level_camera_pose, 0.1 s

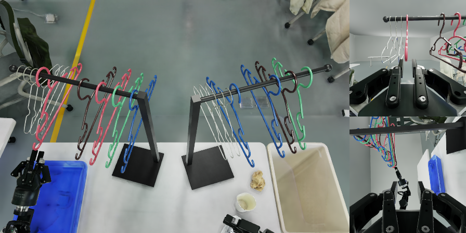R 162 888 97, -87 5 50, 1 100 -8, 39. L -476 804 297, 19 -31 93, 98 0 -20, 21. Camera 1223, -1 88 48, 100 1 0
R541722274413505550501600492039 L381701324519469593598500480021

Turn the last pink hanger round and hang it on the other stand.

R541722274413505550501600492040 L382700328519469593598500480022
